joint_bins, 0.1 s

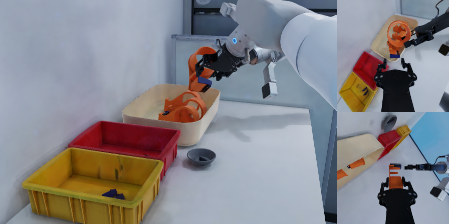R joints 51 67 -68 -92 -76 -11 -25, 535 -177 211, 62 76 -19, -54 59 60, 48. L joints -79 26 77 -96 -72 51 11, 530 -80 225, 54 -54 -64, -81 -53 -24, 51. Camera 339 814 453, 30 -89 -35, -95 -32 0

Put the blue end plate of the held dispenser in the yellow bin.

128 128 128 128 128 128 128 15 128 127 128 129 128 128 128 190
